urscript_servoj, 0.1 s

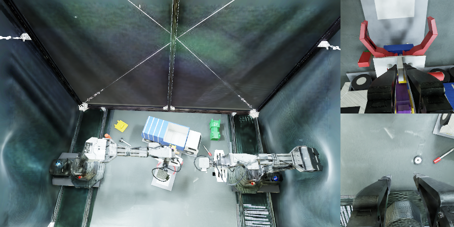R joints 0 -32 39 0 71 2, -6 -241 191, 0 17 -98, 100 0 0, 32. L joints 4 26 -9 4 72 108, 60 -10 98, 7 -1 -100, 28 96 1, 8. Camera -218 11 1257, 44 -2 -90, 3 -100 3
servoj([0.0059, -0.5540, 0.6865, 0.0004, 1.2452, 0.0301]) # right
rq_move(125) # right
servoj([0.0777, 0.4607, -0.1625, 0.0723, 1.2540, 1.8929]) # left
rq_move(224) # left

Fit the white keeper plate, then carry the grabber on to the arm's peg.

rq_move(127) # right
servoj([0.0907, 0.4653, -0.1738, 0.0721, 1.2608, 1.9065]) # left
rq_move(255) # left
